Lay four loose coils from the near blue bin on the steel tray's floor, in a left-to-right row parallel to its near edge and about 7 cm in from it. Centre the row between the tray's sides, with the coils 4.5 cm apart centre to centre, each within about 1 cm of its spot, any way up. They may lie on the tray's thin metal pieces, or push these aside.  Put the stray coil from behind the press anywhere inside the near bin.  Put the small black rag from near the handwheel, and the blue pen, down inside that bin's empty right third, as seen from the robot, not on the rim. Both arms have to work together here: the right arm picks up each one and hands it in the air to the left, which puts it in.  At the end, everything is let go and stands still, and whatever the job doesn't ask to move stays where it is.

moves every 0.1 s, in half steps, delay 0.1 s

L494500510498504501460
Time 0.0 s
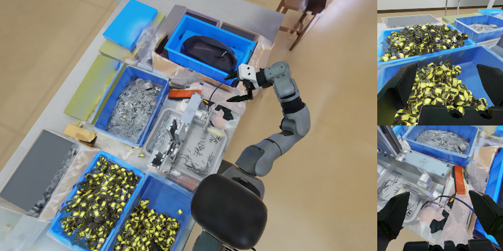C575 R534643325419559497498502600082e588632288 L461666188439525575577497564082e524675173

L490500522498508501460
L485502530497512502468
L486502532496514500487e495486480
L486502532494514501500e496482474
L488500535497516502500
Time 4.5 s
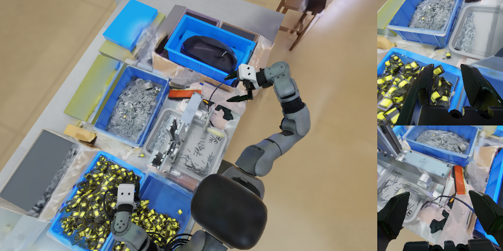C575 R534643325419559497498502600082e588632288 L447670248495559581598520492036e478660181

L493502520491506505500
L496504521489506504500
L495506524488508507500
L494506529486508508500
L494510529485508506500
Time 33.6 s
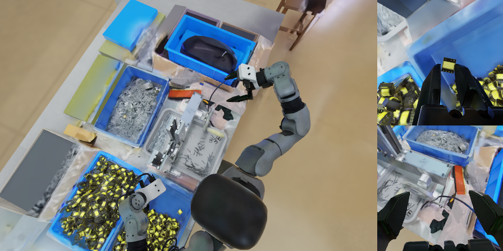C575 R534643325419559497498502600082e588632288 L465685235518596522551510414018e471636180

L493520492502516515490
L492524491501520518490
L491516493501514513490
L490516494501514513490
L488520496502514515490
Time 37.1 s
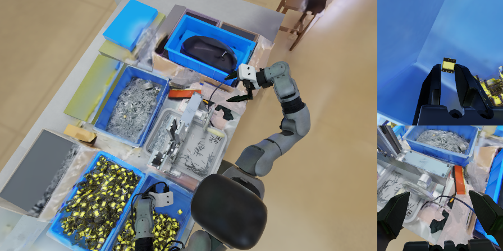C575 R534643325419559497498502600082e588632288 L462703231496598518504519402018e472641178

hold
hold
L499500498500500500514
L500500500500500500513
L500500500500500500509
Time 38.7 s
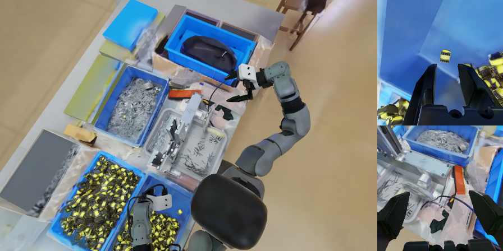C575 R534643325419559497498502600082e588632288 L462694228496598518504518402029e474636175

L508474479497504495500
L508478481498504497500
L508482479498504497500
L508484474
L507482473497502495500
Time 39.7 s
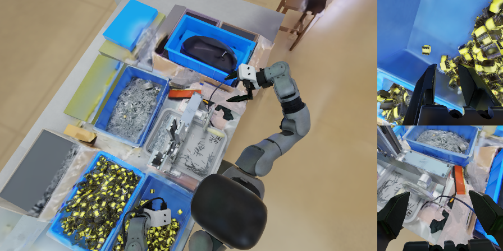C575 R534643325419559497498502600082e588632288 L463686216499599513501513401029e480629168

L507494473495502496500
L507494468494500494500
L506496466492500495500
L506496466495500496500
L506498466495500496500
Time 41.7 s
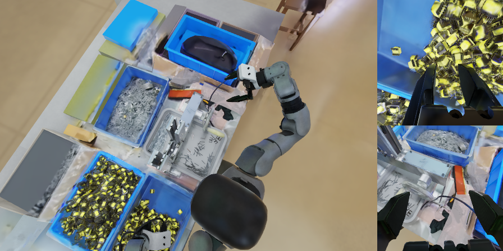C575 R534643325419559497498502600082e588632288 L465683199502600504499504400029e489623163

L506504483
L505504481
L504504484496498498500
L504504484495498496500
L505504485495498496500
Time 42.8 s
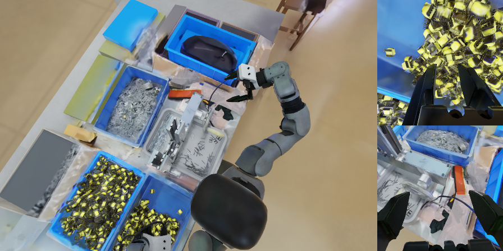C575 R534643325419559497498502600082e588632288 L465683196503600501499501400029e490622162

L504504495
hold
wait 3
L497506499
L496512498498502501500
L495516496498504501500
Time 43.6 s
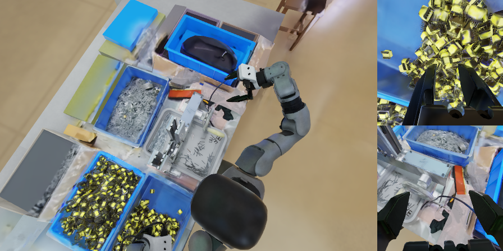C575 R534643325419559497498502600082e588632288 L466685195504600500500500400029e490622162

L496516498498506501500
L496514498
L499514498
L500512500
L501512502
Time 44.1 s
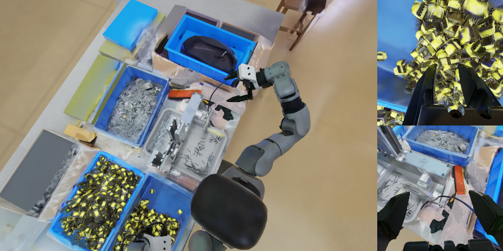C575 R534643325419559497498502600082e588632288 L465688194504600499498499400029e489623163

L500512504
L500512504
L502512503
L501512502
L503512501
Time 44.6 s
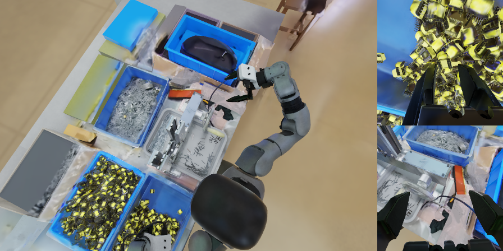C575 R534643325419559497498502600082e588632288 L465689194503600500498500400029e488624163

L502514499
L502512503
L500512504
L501508502
L501504502
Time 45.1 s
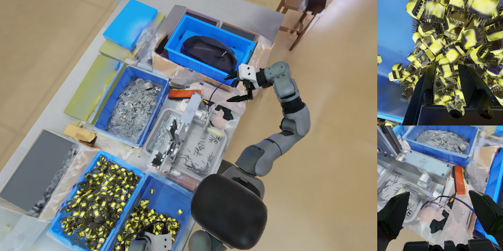C575 R534643325419559497498502600082e588632288 L465692194504600499498499400029e488624163

hold
hold
hold
L501502502500502500494
L501500502500502500494
L501500502500502500487
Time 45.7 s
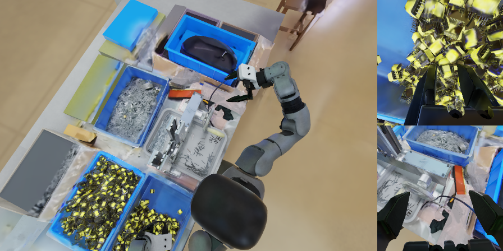C575 R534643325419559497498502600082e588632288 L465692194503600499498499400024e488624163

L501500502500500500487
L501500502500500500488
L500500500500500500489
L500500500500500500494
L500500500500500500494
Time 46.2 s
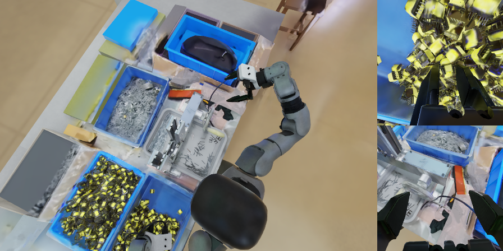C575 R534643325419559497498502600082e588632288 L465692194503600499498499400020e488624163

L501488502500502500494
L501476502500502500504
L501466502
L499472503
L501472502
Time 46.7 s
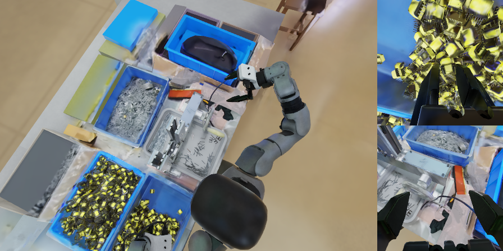C575 R534643325419559497498502600082e588632288 L465689194503600499497499400020e489623163

L501468502
L500468500
L499480503
L499490503
L499494503
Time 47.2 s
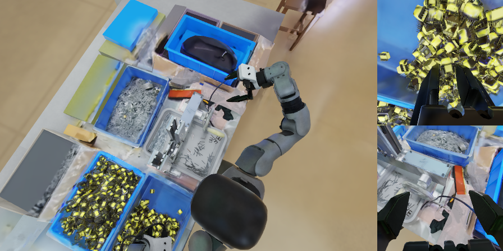C575 R534643325419559497498502600082e588632288 L466684194504600499497499400020e490622162

L499496503
L497496502
L497496502
L498496501
hold
hold
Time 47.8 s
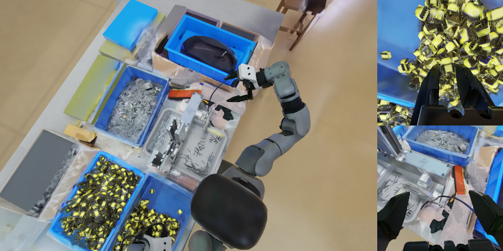C575 R534643325419559497498502600082e588632288 L466684194503600499497499400020e490622162

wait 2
L506500510505498497500
L512498521508496493500
L519498528511494491500
L519498533513494490500
L521498532513494490500
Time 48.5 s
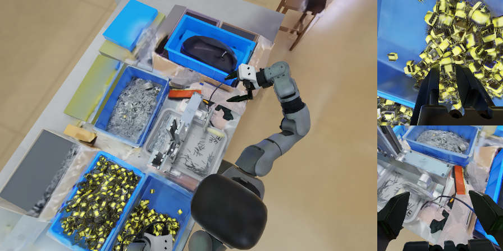C575 R534643325419559497498502600082e588632288 L468683198507600504500504400020e490622162

L515498526511496491500
L518498526510496489500
L519498528510494489500
L521498532512494488500
L521498532512494488500
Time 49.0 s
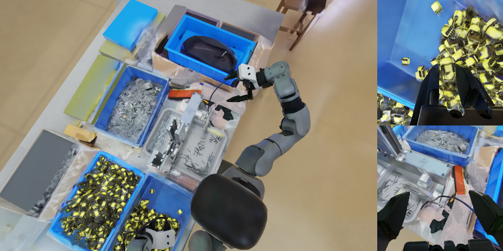C575 R534643325419559497498502600082e588632288 L472683203514598512504511401020e489623163

L521498532512494488500
L518498526510496489500
L518498526510496489500
L519496528510496489500
L521496532512494488500
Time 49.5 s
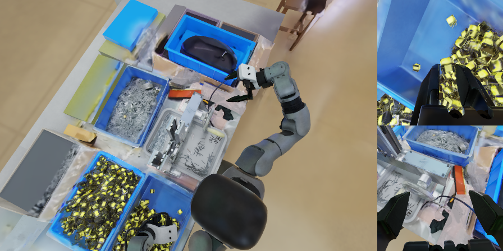C575 R534643325419559497498502600082e588632288 L475682209521596519508518402020e488623163

L522496533511494487500
L522496533511494487500
L520496525510496489500
L518496526510496489500
L519496528509496488500
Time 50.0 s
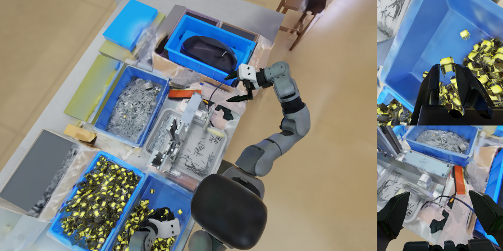C575 R534643325419559497498502600082e588632288 L479681215527592527513525404020e487624164

L521496532511494487500
L521494532511494487500
L521494532511494487500
L521496527509496488500
L518496526507494489500
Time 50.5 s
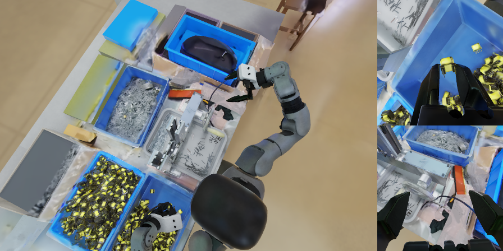C575 R534643325419559497498502600082e588632288 L483679221534587535519530406020e485626164

L519496528508494486500
L521496532508494486500
L521496532508496486500
L523496531508496486500
L519496528509496488500
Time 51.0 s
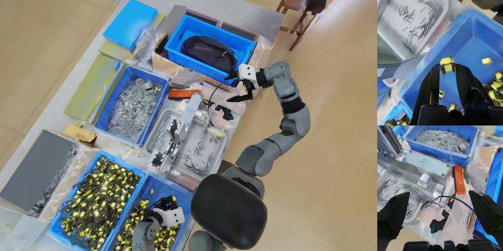C575 R534643325419559497498502600082e588632288 L487678227540582541524533409020e483627166

L518498526507494489500
L521500527506494487500
L524502528505494485500
L523502531507494484500
L522500529507494484500
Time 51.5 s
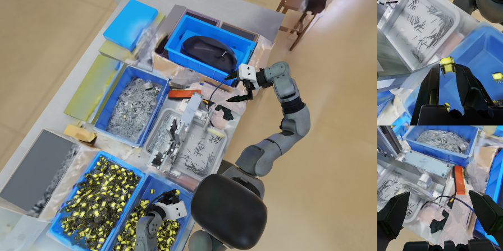C575 R534643325419559497498502600082e588632288 L491678234545576547531536412020e480630168

L522500529505494485500
L522502529503496486500
L522504529504496488500
L522504529504494488500e488530512
L521506527504494488500e488530512
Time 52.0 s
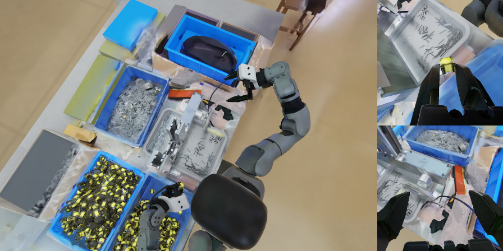C575 R534643325419559497498502600082e588632288 L495679240551569551538535414020e477634171

L519500533507494489500
L515498533507496491500
L516500527506496490500
L518504526504496491500
L518508526502494492500
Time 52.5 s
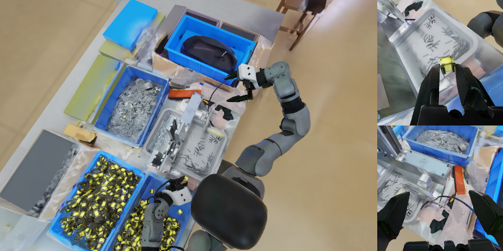C575 R534643325419559497498502600082e588632288 L499679246554563556543536417020e474639174

L521510527501494490500
L521510527501496490500
L521510527501496490500
L518512526501494490500
L518512526501494490500
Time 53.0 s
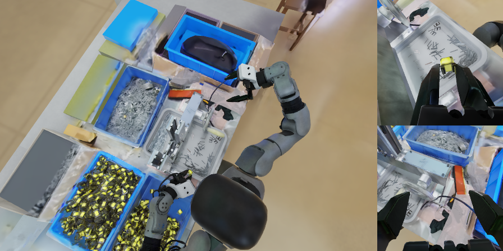C575 R534643325419559497498502600082e588632288 L503681252557558559549534420020e472644179

L517510525502494492500
L517512525500496493500
L517514525499496494500
L520516525499496494500
L520516525500494496500e503534521
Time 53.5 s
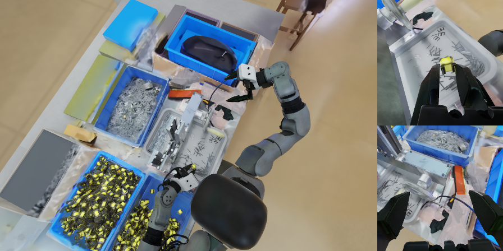C575 R534643325419559497498502600082e588632288 L507683258558554561553532422020e471650184

L518516526501494495500e506534522
L515512529502494496500
L511510531503494498500
L515512526501496497500
L517516525501496497500
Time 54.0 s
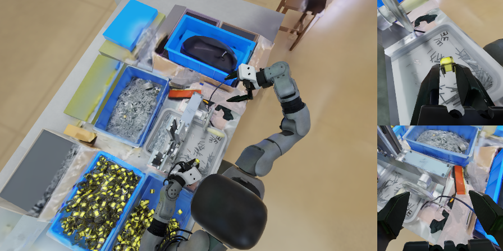C575 R534643325419559497498502600082e588632288 L511685263558551564558529424020e472655189

L517518525499496498500
L517518525499496498500
L517518525500496500500
L517518525500496500500
L517518525500496500500
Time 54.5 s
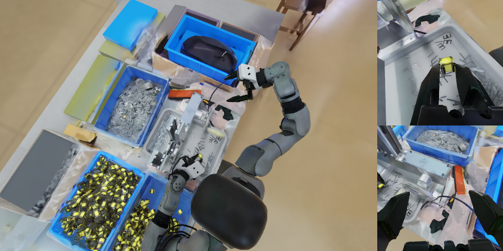C575 R534643325419559497498502600082e588632288 L514689269557549565562527426020e473660195

L517518525499496498500
L517518525
L518518526500496500500
L517518525e519524524
L517518525501496502500
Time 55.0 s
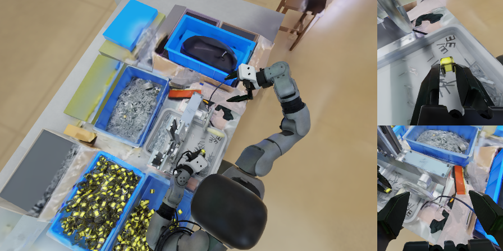C575 R534643325419559497498502600082e588632288 L518693274556549567565524428020e476664201

L515514526501496502500
L515512529501496502500
L515514529
L518516526499496503500
L517516525
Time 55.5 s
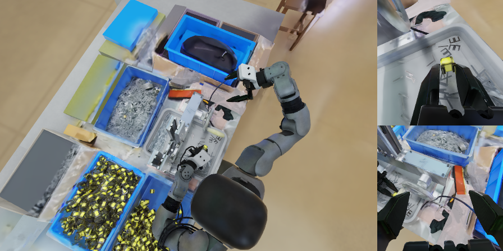C575 R534643325419559497498502600082e588632288 L521697280554550568568523430020e479668206

L515510517
L514510515501498502500
L516508516
L519508517501498502500
L515508517
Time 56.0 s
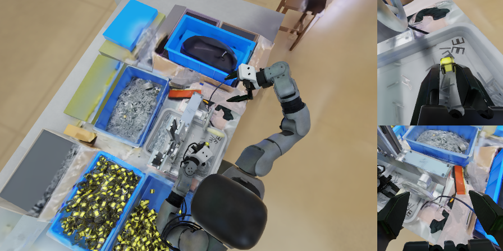C575 R534643325419559497498502600082e588632288 L523700284552551569570522432020e482670209

L515506514
L515506514501500502500
L516504511
L516502511501500502500
L513502511
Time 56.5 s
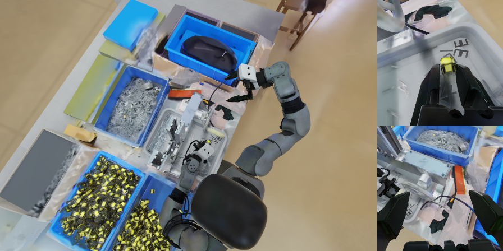C575 R534643325419559497498502600082e588632288 L524702286550552569571521433020e484671212

L515502510
L513502511502500503500
L515500510
L515500510
L514502508
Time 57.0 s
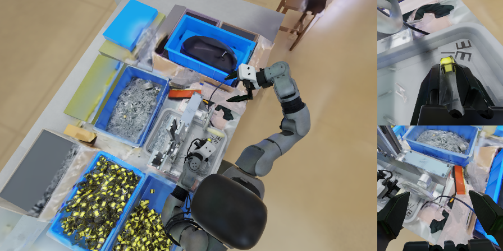C575 R534643325419559497498502600082e588632288 L525703288549552570572521434020e486671214

L514500508501502502500
L515498510
L515498510503500501500
L515500510
L515500510
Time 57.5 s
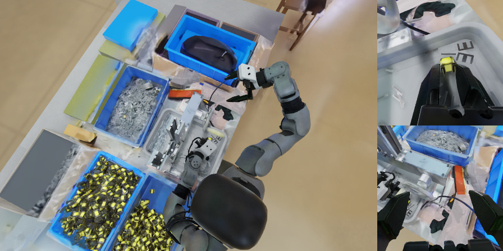C575 R534643325419559497498502600082e588632288 L526704290548553570573521435020e487672216

L513498506
L511498503
L510498501
L510498501
L509498499
